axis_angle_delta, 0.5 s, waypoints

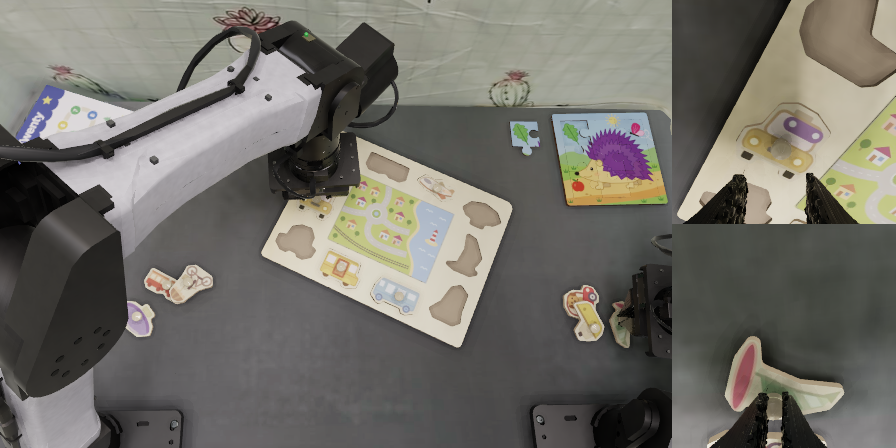R 135 -349 20, 0 0 -100, -99 13 0, 10. L 303 51 49, -2 2 -100, 7 -100 -2, 31. Camera 82 33 627, 29 -2 -96, -1 -100 1

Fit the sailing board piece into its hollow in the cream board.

right position: 0.3 -0.2 3.3; rotation: -0.01 0.00 1.00 29.6; gripper: 0.0
left position: -4.3 6.0 3.0; rotation: 0.00 -0.04 1.00 23.1; gripper: 3.2
